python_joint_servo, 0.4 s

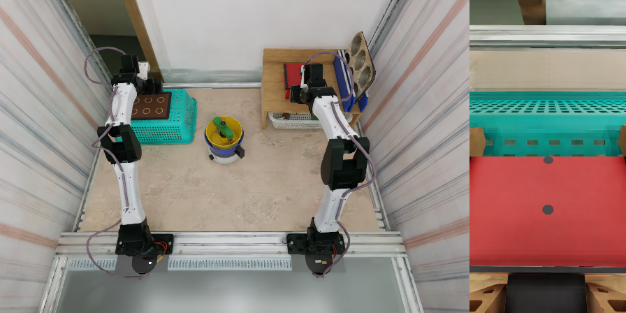R joints 4 111 97 -32 4 4, 537 -284 188, 70 -4 -71, -4 -100 1, 44. L joints 6 144 142 -48 4 3, 635 359 127, 63 1 -78, 2 -100 1, 81. Camera -168 -28 960, 48 1 -88, 0 -100 -1
right.servo_j([0.073, 1.931, 1.695, -0.554, 0.077, 0.070])
right.gripper.move(0.044)
left.servo_j([0.102, 2.516, 2.476, -0.837, 0.063, 0.053])
left.gripper.move(0.081)

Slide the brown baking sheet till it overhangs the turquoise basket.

right.servo_j([0.072, 1.928, 1.668, -0.533, 0.071, 0.067])
right.gripper.move(0.000)
left.servo_j([0.102, 2.503, 2.418, -0.804, 0.067, 0.056])
left.gripper.move(0.082)
